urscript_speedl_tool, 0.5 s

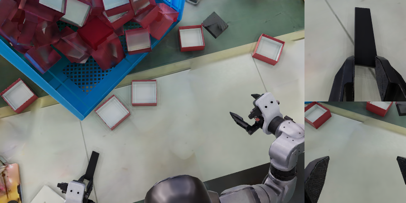R 265 781 207, -51 58 64, 79 1 62, 82. L -207 932 5, 20 60 78, 97 1 -25, 21. Camera 964, 0 96 27, 100 0 0

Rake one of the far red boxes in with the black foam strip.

speedl(in_tool([0.000, 0.000, 0.000, 0.00, 0.00, 0.00]), a=5) # right
rq_move(0) # right
speedl(in_tool([0.066, -0.066, -0.034, 0.34, -0.08, 0.55]), a=5) # left
rq_move(255) # left
